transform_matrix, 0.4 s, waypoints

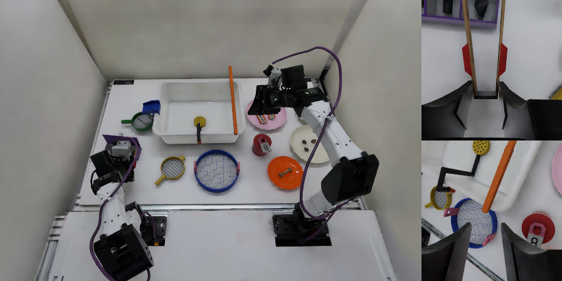R 358 -133 255, 51 55 -66, 38 -83 -41, 39. L 203 368 62, 68 1 -74, -1 -100 -2, 32. Camera -201 36 959, 52 0 -85, -1 -100 0
right matrix: 0.777 0.375 0.505 0.358 0.041 -0.831 0.555 -0.133 0.628 -0.410 -0.661 0.255; gripper: 0.039
left matrix: 0.737 -0.007 0.675 0.203 -0.018 -1.000 0.010 0.368 0.675 -0.019 -0.737 0.062; gripper: 0.032

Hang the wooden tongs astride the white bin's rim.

left matrix: 0.706 -0.012 0.708 0.212 -0.022 -1.000 0.005 0.368 0.708 -0.020 -0.706 0.071; gripper: 0.028
